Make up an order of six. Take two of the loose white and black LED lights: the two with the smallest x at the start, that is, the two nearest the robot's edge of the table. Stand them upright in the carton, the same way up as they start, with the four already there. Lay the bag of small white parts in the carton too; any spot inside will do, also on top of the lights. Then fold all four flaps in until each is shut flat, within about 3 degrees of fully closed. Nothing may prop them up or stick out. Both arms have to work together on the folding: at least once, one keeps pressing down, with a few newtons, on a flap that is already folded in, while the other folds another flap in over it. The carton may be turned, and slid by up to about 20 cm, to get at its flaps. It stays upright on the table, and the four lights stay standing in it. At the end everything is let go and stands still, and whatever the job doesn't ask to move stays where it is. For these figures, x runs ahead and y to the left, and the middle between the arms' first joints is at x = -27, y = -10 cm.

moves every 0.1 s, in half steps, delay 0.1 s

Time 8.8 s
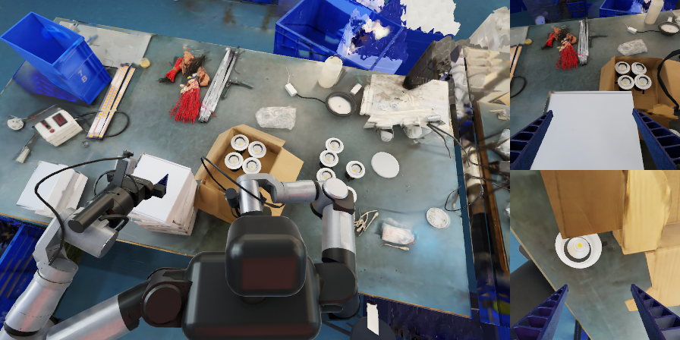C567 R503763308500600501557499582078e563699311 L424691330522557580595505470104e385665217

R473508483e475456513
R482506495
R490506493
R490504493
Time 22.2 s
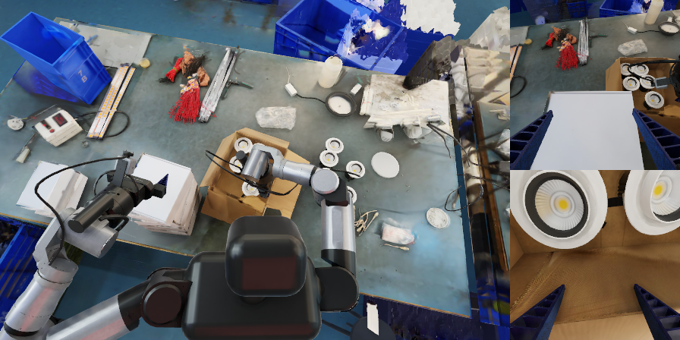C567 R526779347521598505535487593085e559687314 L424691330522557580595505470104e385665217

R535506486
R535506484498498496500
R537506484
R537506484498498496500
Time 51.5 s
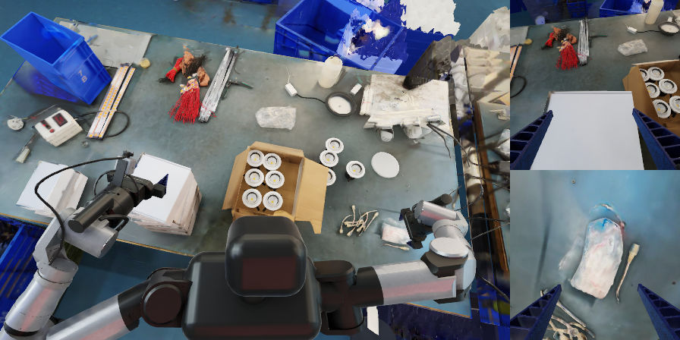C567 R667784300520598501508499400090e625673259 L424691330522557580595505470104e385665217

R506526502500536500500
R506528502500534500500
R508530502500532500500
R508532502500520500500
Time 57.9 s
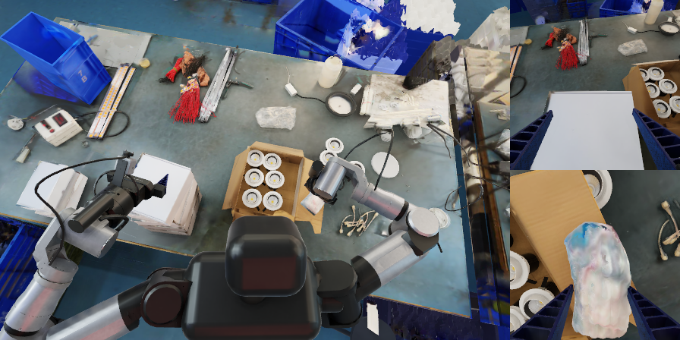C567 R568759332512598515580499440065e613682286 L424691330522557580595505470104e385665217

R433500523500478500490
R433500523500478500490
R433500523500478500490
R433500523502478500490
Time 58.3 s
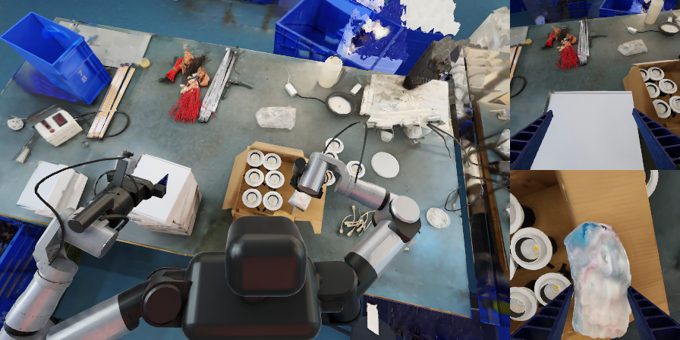C567 R554759336509598517589499455065e604686295 L424691330522557580595505470104e385665217

R433500523502478500490
R433500523500480500490
R435500523500480500490
R435500523500478500490e448490533
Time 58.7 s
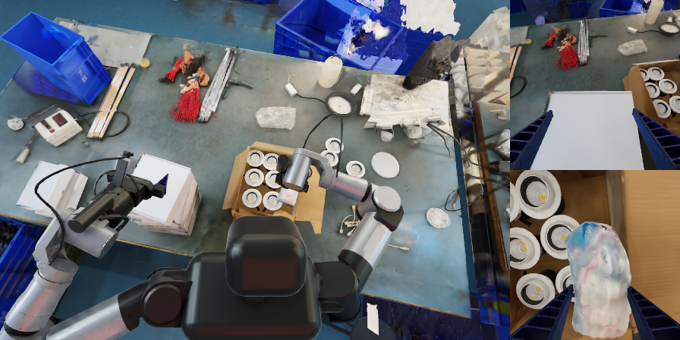C567 R540760341506598518595500470065e594689303 L424691330522557580595505470104e385665217

R435500523500478498490e446486531
R433500523502480498490
R431502524500480500490
R445522521500484500490
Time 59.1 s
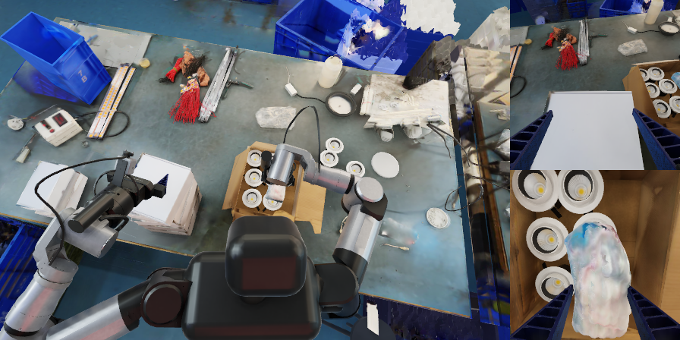C567 R526760345504598519599499486065e583688308 L424691330522557580595505470104e385665217

R459540516502490500490
R480532505
R494532500
R500536502
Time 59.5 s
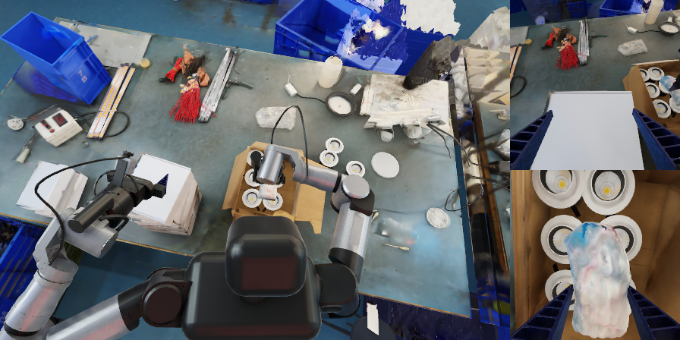C567 R519766348502598520600499493065e576691310 L424691330522557580595505470104e385665217

R500540496
R498524500
R498520500
R498520500
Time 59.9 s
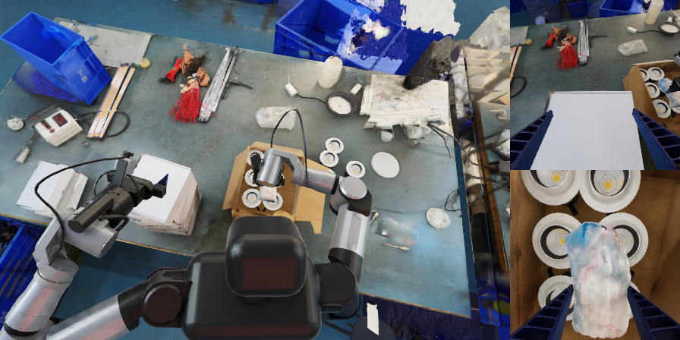C567 R519772348502598520600499493065e576694310 L424691330522557580595505470104e385665217

R500520498
R498512500
R498510500
R498514500
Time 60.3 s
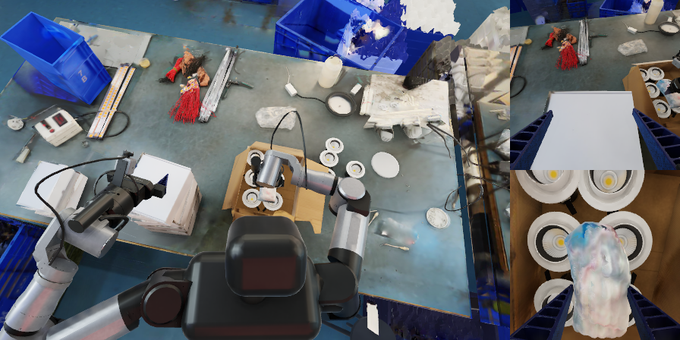C567 R519775348502598520600499493065e575696310 L424691330522557580595505470104e385665217

R500516500
R500514500
R498510500
R498504498500498500528
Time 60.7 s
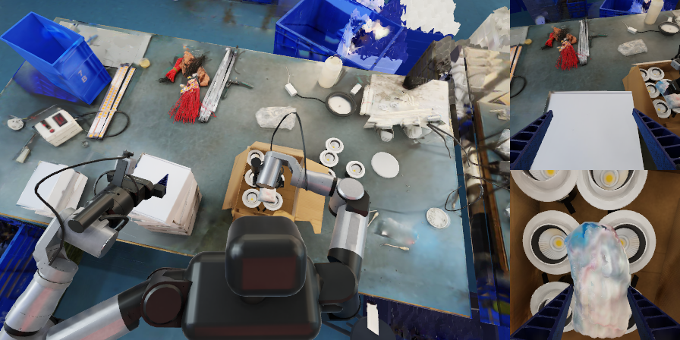C567 R519778348502598520600499493065e575697310 L424691330522557580595505470104e385665217

R498502500500498500528
R498500500500500500522
hold
hold
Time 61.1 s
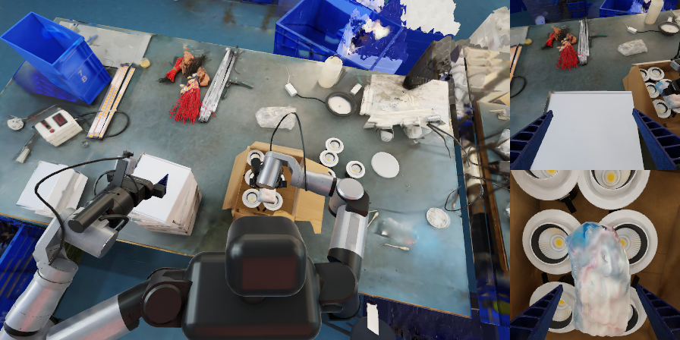C567 R519778348502598520600499493091e575697310 L424691330522557580595505470104e385665217

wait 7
R500478500
R500458500
R498438502
R500430500
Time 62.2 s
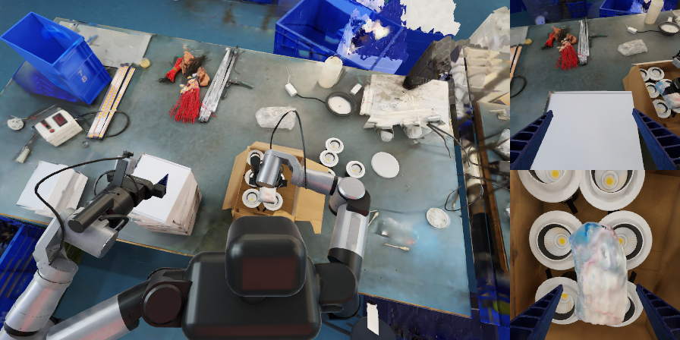C567 R519773347503598520600499493091e576694310 L424691330522557580595505470104e385665217

R505436484504486506460
R512448467507476510460
R516476451507468510460
R515492445509464512460
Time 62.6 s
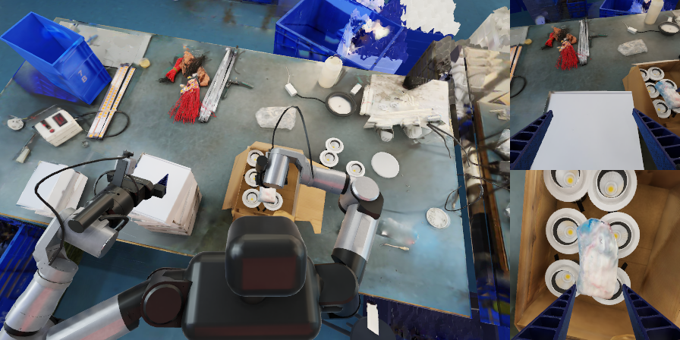C567 R521761343496597523600503505051e584689308 L424691330522557580595505470104e385665217

R517500441509464512460
R517500443509464512471
R515500443509462512489
R517500445509464512500
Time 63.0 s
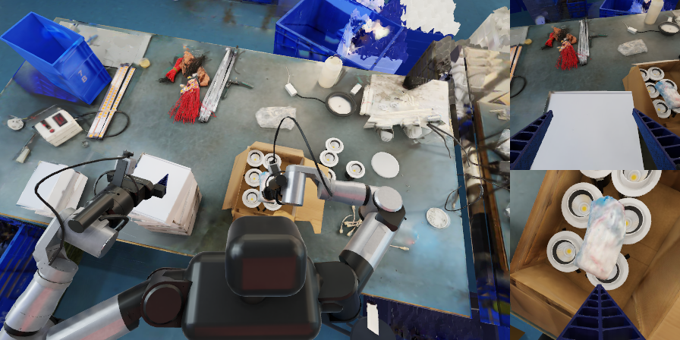C567 R524760332481595526594510531000e599688299 L424691330522557580595505470104e385665217

R517500445509464514500e565498439
R517500445509464512500e563494433
R517500445509466512500
R517500447509466512500
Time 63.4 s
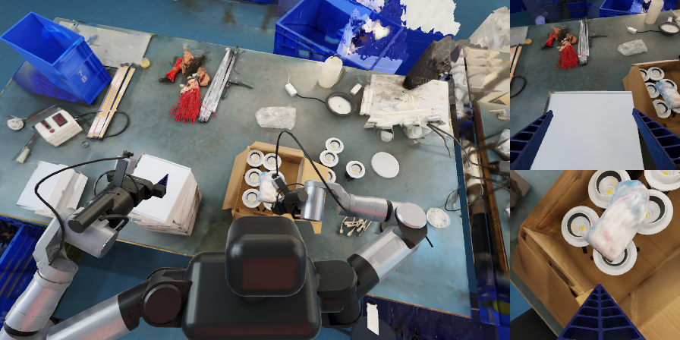C567 R527760321466591525581515557000e612686287 L424691330522557580595505470104e385665217

R519500445509466512500
R517500445509464512500
R517502445509466512500
R519502445507466512500
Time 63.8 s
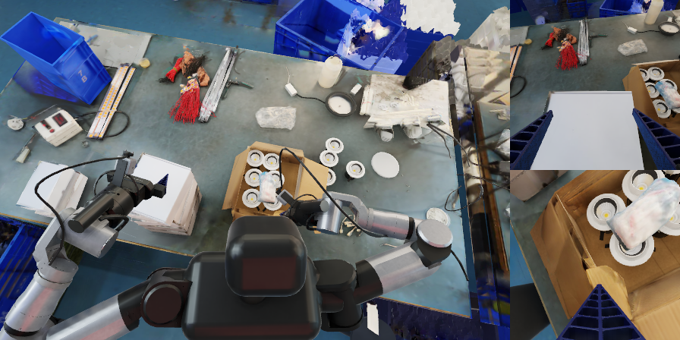C567 R530760310452585521561516577000e620678273 L424691330522557580595505470104e385665217

R519502441507466510500
R521502445509468510500
R519502443507466512500
R521502445507468512500
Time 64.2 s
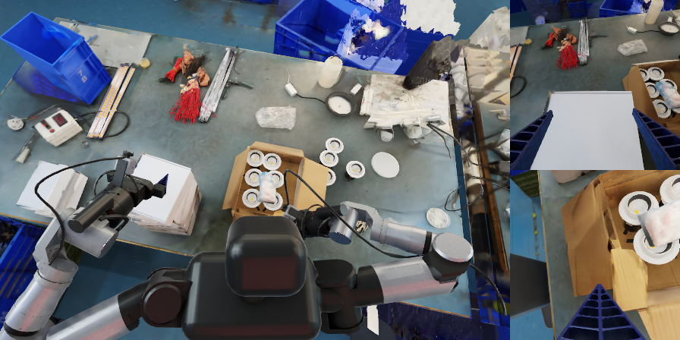C567 R533760298440579511536514592000e623669262 L424691330522557580595505470104e385665217

R523510447509468510500
R525518443507468510500
R520538457504478508500
R517558471502486506500
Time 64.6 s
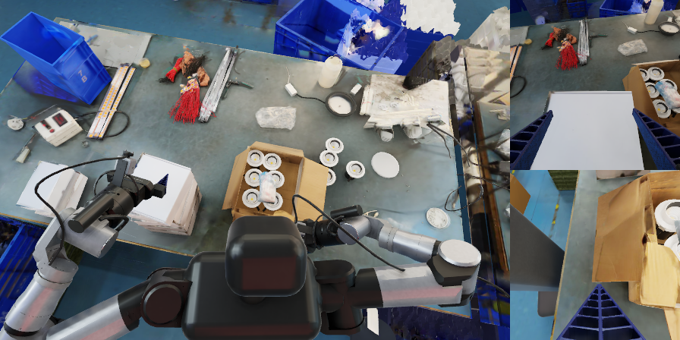C567 R537762287433574500511510599000e624665257 L424691330522557580595505470104e385665217

R507568482500494504500
R502568494
R502568500
R502568500
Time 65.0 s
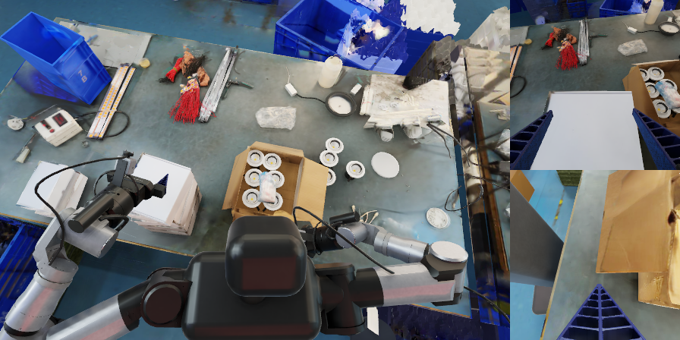C567 R538776284431573498507509599000e625677256 L424691330522557580595505470104e385665217

R494550502
R484534503
R474520505
R470510506e492540502
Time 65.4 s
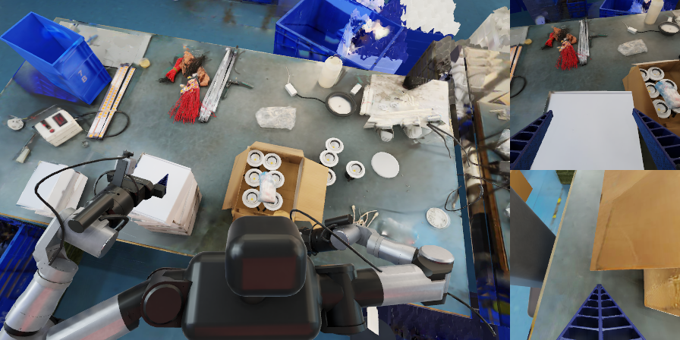C567 R536786285431573498507509599000e625689256 L424691330522557580595505470104e385665217

R470496508e494530502
R474488507
R485462511
R495440512
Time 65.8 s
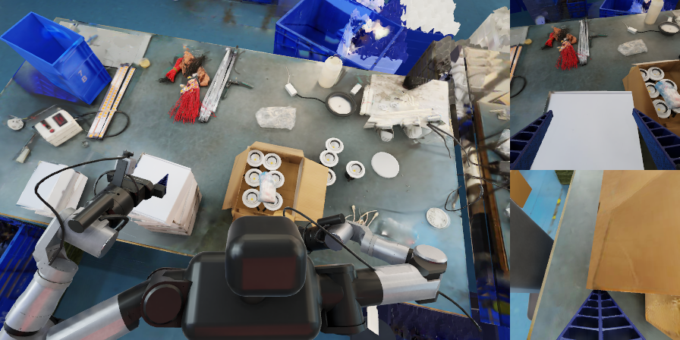C567 R532785286431573498507510599000e624693257 L424691330522557580595505470104e385665217

R497428516
R501430514
R501428516
R501428516
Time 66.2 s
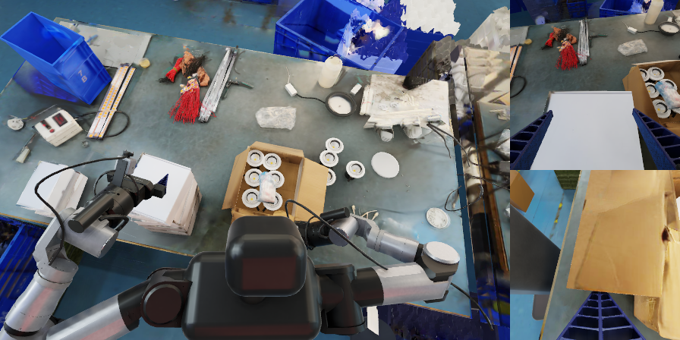C567 R532771288431572498508511599000e625683258 L424691330522557580595505470104e385665217

R501432522
R501434528
R504440542
R509448552e498498506
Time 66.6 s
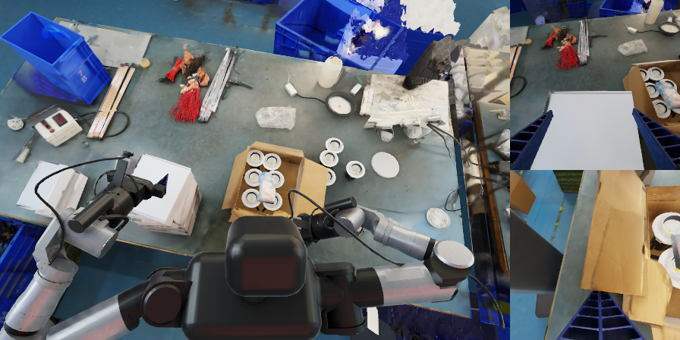C567 R532758293431572497507511599000e625673258 L424691330522557580595505470104e385665217

R511458562e501520510
R511466564
R512476569
R512484573
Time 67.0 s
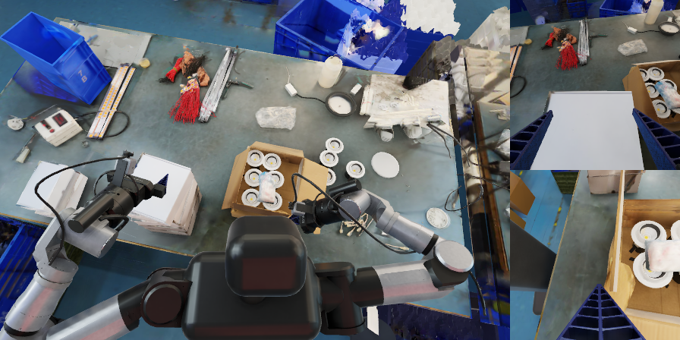C567 R535750305431573497507510599000e624677261 L424691330522557580595505470104e385665217

R512496573
R514504571e484564539
R511518568e480568537
R509526566
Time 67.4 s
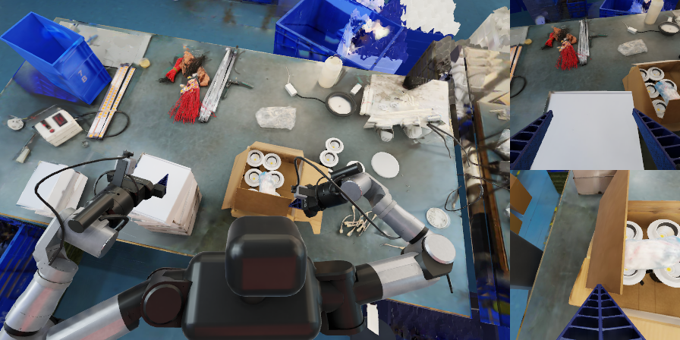C567 R538750319431573497507510599000e622687268 L424691330522557580595505470104e385665217

R507536554
R504540542
R501526522
R497524516e483536511
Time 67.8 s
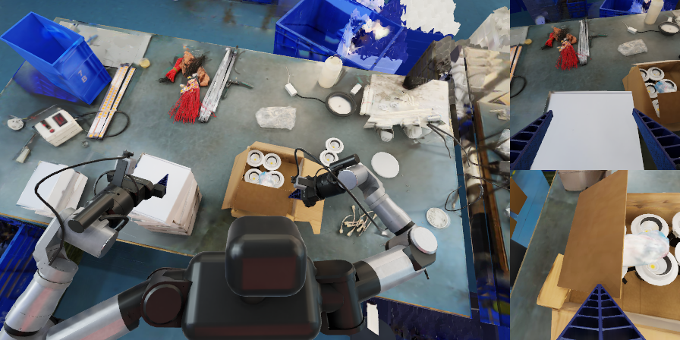C567 R539757329431572498507509599000e618697274 L424691330522557580595505470104e385665217

R495528518e479542513
R495524516
R499520514
R498520508
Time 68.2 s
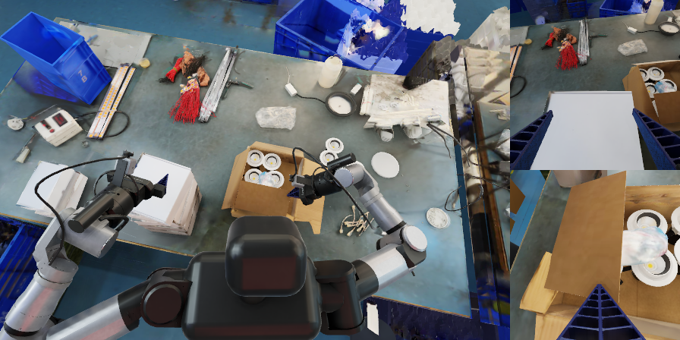C567 R538762332431572498507509599000e615703276 L424691330522557580595505470104e385665217

R498514504
R498510502e490522501
R500512502e490526499
R500510500
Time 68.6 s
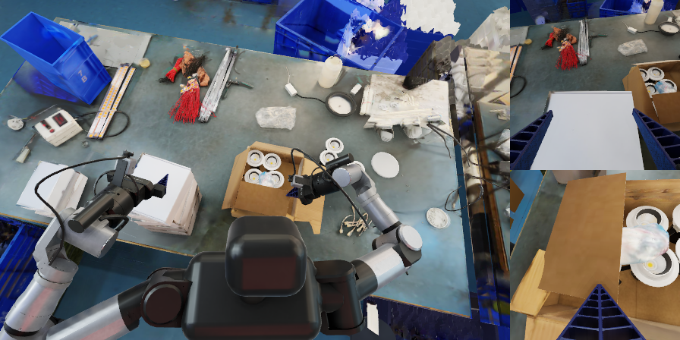C567 R538765333431573498507509599000e613706276 L424691330522557580595505470104e385665217

R500510502
R500512500
R500512500
R500506500e494514498
